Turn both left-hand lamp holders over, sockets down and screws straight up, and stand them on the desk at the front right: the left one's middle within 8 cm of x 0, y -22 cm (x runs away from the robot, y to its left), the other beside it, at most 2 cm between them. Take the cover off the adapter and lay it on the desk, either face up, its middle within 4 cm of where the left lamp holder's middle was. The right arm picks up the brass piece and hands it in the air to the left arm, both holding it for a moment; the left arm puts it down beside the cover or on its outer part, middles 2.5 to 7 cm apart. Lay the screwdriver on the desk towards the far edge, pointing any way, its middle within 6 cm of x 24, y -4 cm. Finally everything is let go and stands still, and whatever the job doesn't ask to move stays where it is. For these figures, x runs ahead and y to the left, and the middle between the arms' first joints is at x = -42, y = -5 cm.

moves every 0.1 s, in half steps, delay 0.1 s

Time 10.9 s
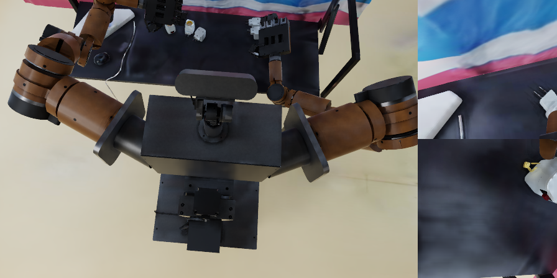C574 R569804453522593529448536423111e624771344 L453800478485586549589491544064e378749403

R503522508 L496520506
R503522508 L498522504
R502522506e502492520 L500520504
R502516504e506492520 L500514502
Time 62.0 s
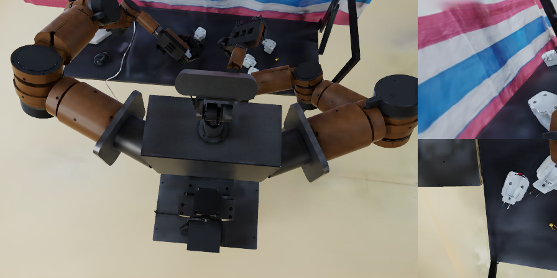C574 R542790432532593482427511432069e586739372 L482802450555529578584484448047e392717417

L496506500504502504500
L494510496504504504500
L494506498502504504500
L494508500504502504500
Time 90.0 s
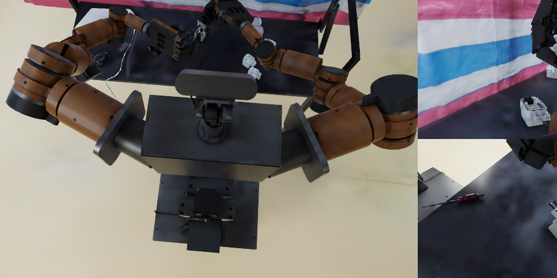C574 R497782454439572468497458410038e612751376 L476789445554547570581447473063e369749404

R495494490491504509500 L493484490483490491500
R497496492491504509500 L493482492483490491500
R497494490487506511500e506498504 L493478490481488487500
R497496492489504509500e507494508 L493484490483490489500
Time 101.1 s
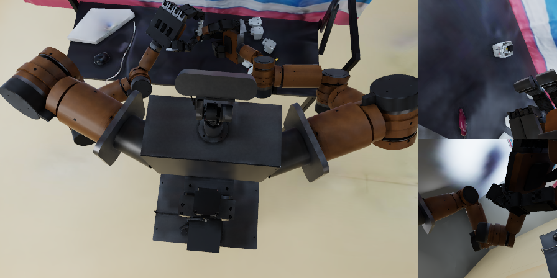C574 R492767435406469486534408480075e614752375 L486765440564572525503464593054e374777352

L496492506
L491486513
L491488511
L493490509
L493488511
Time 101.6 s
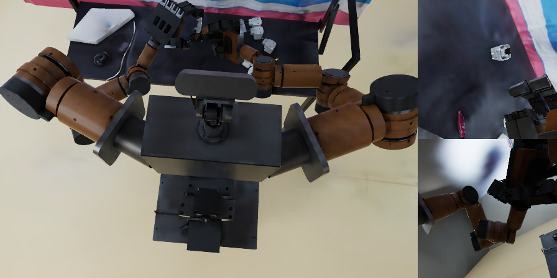C574 R492767435406469486534408480075e614752375 L485763442564572525503465593054e373777353

Re505490512 L493488511
Re505488512 L493490511
L495492508e489498515
L494492506e489498515
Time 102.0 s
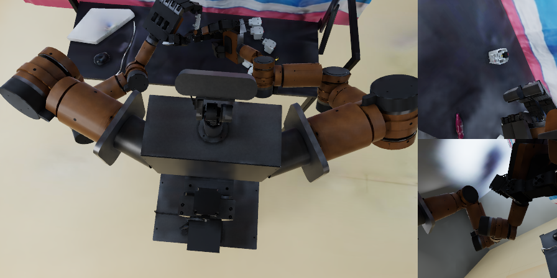C574 R492767435406469486534408480075e615751376 L483761445564572525503465593054e373776354

L494492506
L494492506
L496492506
L496494506
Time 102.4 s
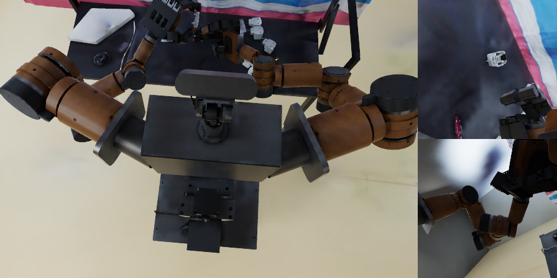C574 R492767435406469486534408480075e615751377 L482759446564572525503465593054e371776355

L496496504
L498496502
L498496502
L498496504
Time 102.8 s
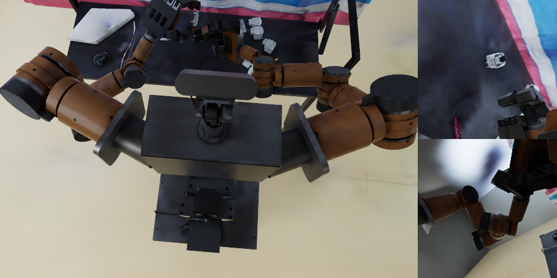C574 R492767435406469486534408480075e615750377 L482759447564572525503465593054e371776356

Re503492508 L498496504
Re503492508 L498496502
L498498502
L496498502
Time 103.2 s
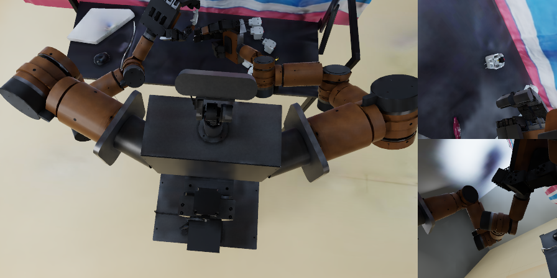C574 R492767435406469486534408480075e615750378 L481758448564572525503465593054e371776356

L496496502
L498496504
L498496504e495498510
L498496502
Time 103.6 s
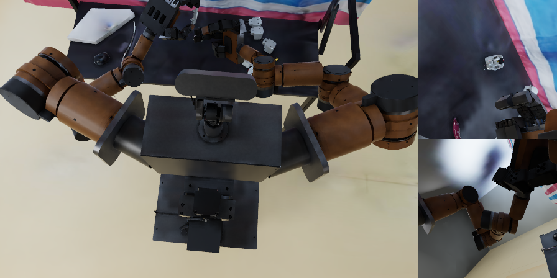C574 R492767435406469486534408480075e615750378 L481757448564572525503465593054e371776356

L498498502
L498498502
hold
hold
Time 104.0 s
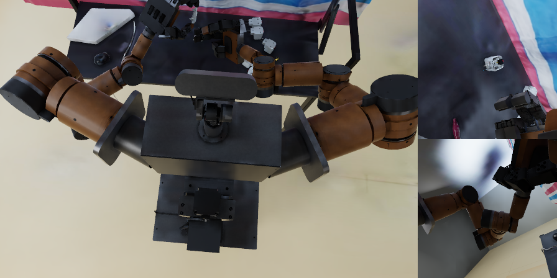C574 R492767435406469486534408480075e615750378 L480757449564572525503465593054e370776358

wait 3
L500498504500498498500e504500500
L501500510500496498500e506500504
L503502518500494500500e505498514
L504502526498490500500e508496521
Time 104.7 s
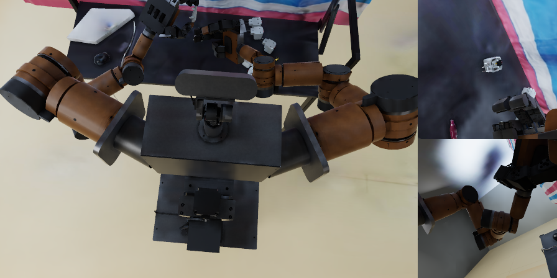C574 R492767435406469486534408480075e615750378 L480757450564572527501464593054e371776359

L503504534498488500500e510496525
L503510540496486502500e512494531
L502518546494484504500e515492537
L498524550492482505500e515490541
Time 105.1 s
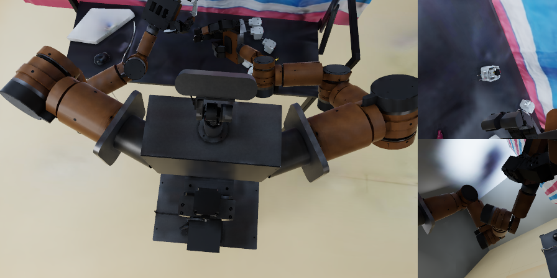C574 R492767435406469486534408480075e615750378 L481759459560574532491467594054e374774365

L494534555491478509500e518488545
L492544555487476515500e520486547
L488552553485476519500e520482547
L482560548484476521500e520480547
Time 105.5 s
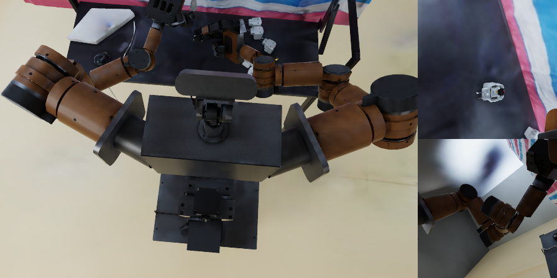C574 R492767435406469486534408480075e615750378 L478768471545582535476473593054e377771374

L475568542482476525500e520478547
L471572534478478530500e520476547
L464574525477480534500e520474547
L459570515477482536500e517472543
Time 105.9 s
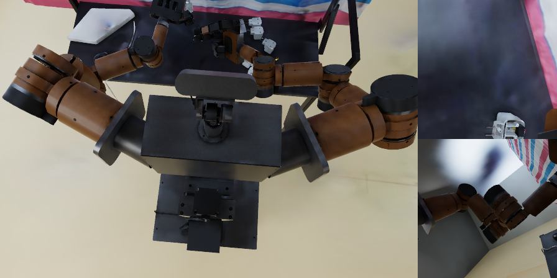C574 R492767435406469486534408480075e615750378 L471785480519594527464481591054e382767384

L454566508477484536500e517472541
L452560498477486536500e517472539
L451550492479488536500e517474535
L453540488479490534500e514474531
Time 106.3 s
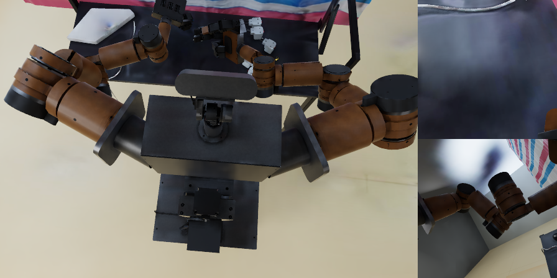C574 R492767435406469486534408480075e615750378 L460800480487599509458486589054e385761393

L455534483480492532500e512476527
L461524485484496527500e510480521
L467516487486496521500e507484515
L477510490489496515500e505488512
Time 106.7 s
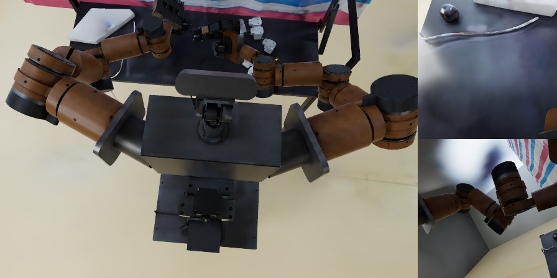C574 R492767435406469486534408480075e615750378 L450807477464593494456489589054e388756398

L488504495495500508500e503494508
L496502498e498498502
hold
hold
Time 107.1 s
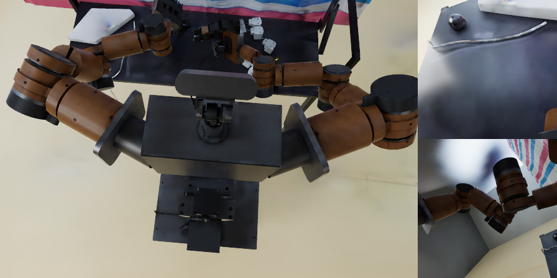C574 R492767435406469486534408480075e615750378 L448809475459591490456490589054e389755400

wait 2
R502502502502500498500e500500500
R506508506507500491500e500504496
R515516513515500485500e499508492
R523522518518502477500e499512488
R534532521524502468500e497516484
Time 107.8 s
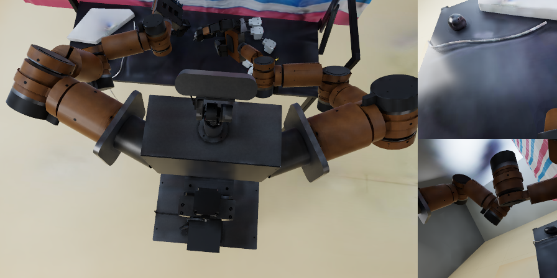C574 R494770437403479484525407472075e615751376 L448809475459591490456490589054e389755400

R544538525527504462500e498518480
R558546530527506456500e498520476
R569548533526506450500e498522474
R583552534526510446500e496522472
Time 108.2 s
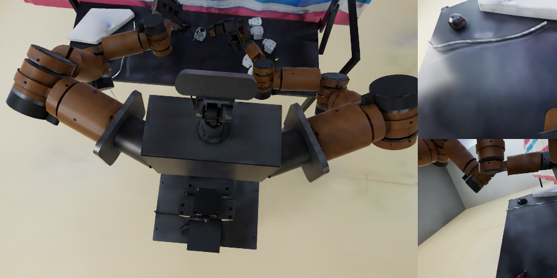C574 R506779443402516486493413452075e615755372 L448809475459591490456490589054e389755400

R595552529524512442500e498522470
R606552526521514436500e496522468
R616546519517516436500e496522468
R623540510513518437500e498520468
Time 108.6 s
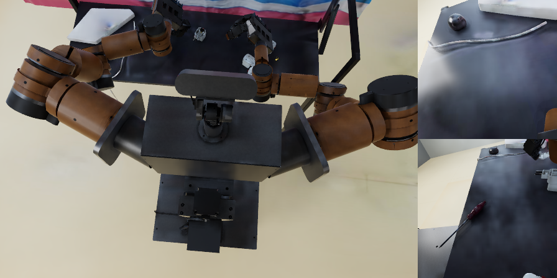C574 R529790450421562502450437440075e614759365 L448809475459591490456490589054e389755400

R626534500509520439500e497520466
R626526490507520441500e497518466
R619518483504520444500e498516470
R608510475500520450500e496514472
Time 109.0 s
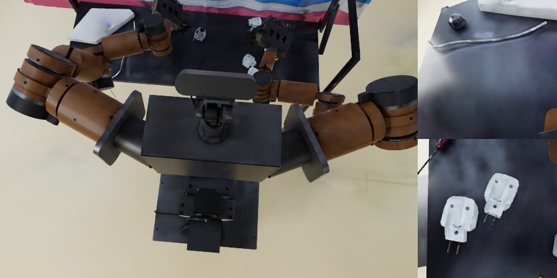C574 R557797449461591516419475447075e613764358 L448809475459591490456490589054e389755400

R596504470499518456500e498512474
R582502470499518462500e498510478
R564498471500514470500e497508482
R544498476498510478500e501506486
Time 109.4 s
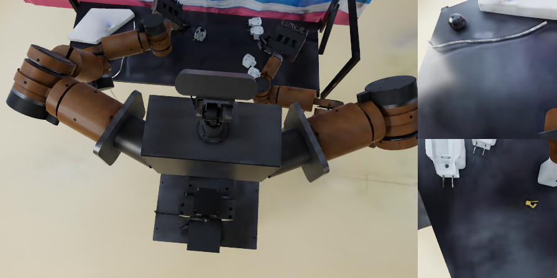C574 R578797443496598519409504459075e613766353 L448809475459591490456490589054e389755400

R525500488499506490500e499502492
R508500495e502502498
hold
hold
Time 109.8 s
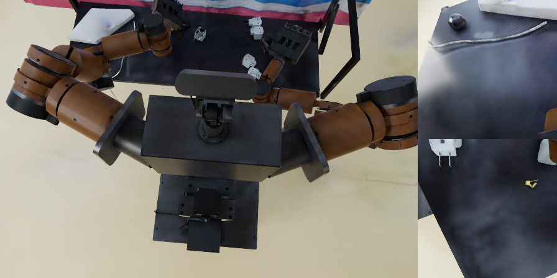C574 R582797440504598518408511463075e613767352 L448809475459591490456490589054e389755400

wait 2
R500502500500500500482 L502504500
R500504500500500500482 L502510502
R500508500500500498485 L502516502
R500510500500500500484e503494514 L502520502
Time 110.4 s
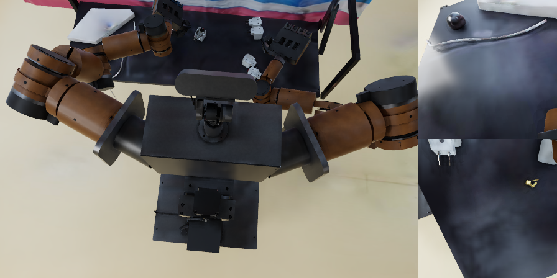C574 R583798440504598518408511463049e613767352 L448810476459591490456490589054e389755400

R498514500500500500495e503494516 L500514500
R498518502500500498495 L500508498
R500522498500500500493 L500504500500500500536
R498524498500500500493 L500502500500500500536
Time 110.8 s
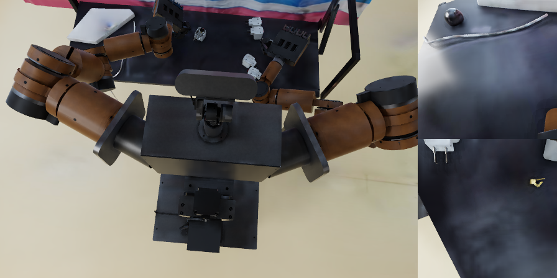C574 R582801440504598518408511463032e613766353 L448813476459591490456490589066e390755399

R500516500 L500500500500500500511
R500514500e501494512
R498518498e499494514
R498512500
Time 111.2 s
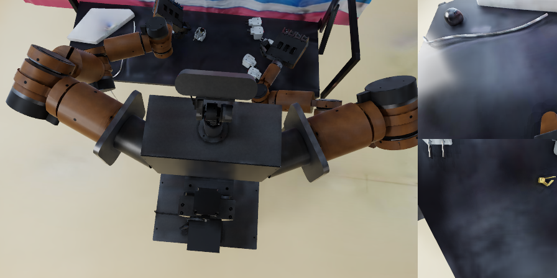C574 R582806440504598518408511463027e612765353 L448813476459591490456490589089e390755399

R500514500
R500516500
R500514500
R500510500
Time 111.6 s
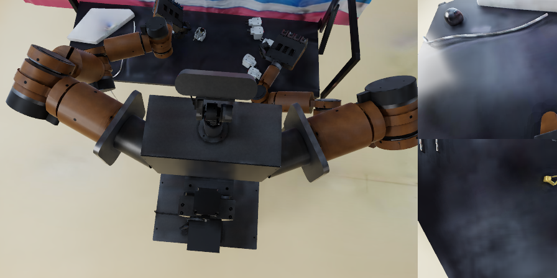C574 R582809440504598518408511463027e611765354 L448813476459591490456490589089e390755399

R500510500e501494512
R500512500e501494514
R500508502
R500508500
